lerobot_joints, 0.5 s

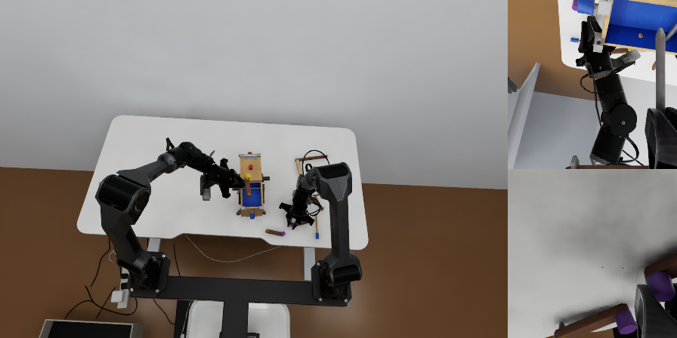R joints 15 135 -59 22 38 23, 222 -194 27, -37 14 -92, -48 -87 6, 16. L joints -23 101 -60 -59 49 -82, 281 14 272, 4 -74 -67, 98 15 -12, 6. Camera -146 -27 1200, 47 0 -89, 5 -100 2
{"right_j1.pos": 14.7, "right_j2.pos": 135.1, "right_j3.pos": -58.7, "right_j4.pos": 21.8, "right_j5.pos": 38.5, "right_j6.pos": 22.9, "right_grip.pos": 16, "left_j1.pos": -22.6, "left_j2.pos": 100.7, "left_j3.pos": -59.9, "left_j4.pos": -59.2, "left_j5.pos": 49.1, "left_j6.pos": -82.2, "left_grip.pos": 6}

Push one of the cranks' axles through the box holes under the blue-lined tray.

{"right_j1.pos": 14.2, "right_j2.pos": 132.9, "right_j3.pos": -59.1, "right_j4.pos": 20.4, "right_j5.pos": 41.0, "right_j6.pos": 24.1, "right_grip.pos": 29, "left_j1.pos": -22.6, "left_j2.pos": 100.7, "left_j3.pos": -59.9, "left_j4.pos": -59.3, "left_j5.pos": 49.1, "left_j6.pos": -82.2, "left_grip.pos": 0}
